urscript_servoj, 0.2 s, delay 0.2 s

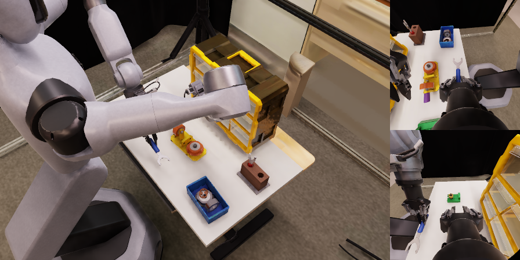R joints -143 -64 67 88 76 9 -28, 440 31 132, -2 71 -71, 100 3 0, 31. L joints 147 61 -69 -114 -67 16 0, 280 -18 78, -5 -48 -87, -100 8 2, 18. Camera -55 -728 1128, 38 50 -78, 79 -61 0
servoj([-2.4984, -1.1223, 1.1777, 1.5441, 1.3236, 0.1539, -0.4896]) # right
rq_move(168) # right
servoj([2.5627, 1.0595, -1.2033, -1.9902, -1.1696, 0.2801, 0.0012]) # left
rq_move(205) # left

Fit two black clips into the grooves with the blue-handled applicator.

servoj([-2.5457, -1.2306, 1.2293, 1.4924, 1.3692, 0.1104, -0.4475]) # right
rq_move(169) # right
servoj([2.5348, 0.9344, -1.1753, -2.0788, -1.2234, 0.3065, -0.0862]) # left
rq_move(255) # left
